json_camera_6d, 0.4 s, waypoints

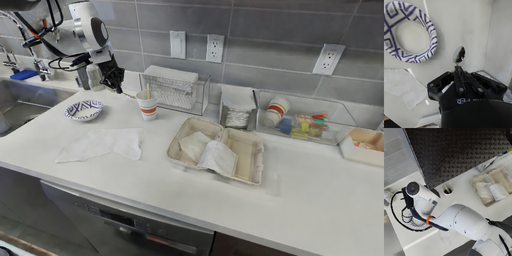R -336 -172 859, 9 71 70, 45 -66 60, 8. Camera 667, 3 -78 -62
{"arm": {"position": [-0.336, -0.172, 0.859], "rotation": [-0.890, -0.259, 0.376, 0.447, -0.660, 0.603], "gripper": 0.008}}

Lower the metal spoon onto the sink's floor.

{"arm": {"position": [-0.484, -0.169, 0.851], "rotation": [-0.922, -0.231, 0.310, 0.381, -0.678, 0.628], "gripper": 0.000}}
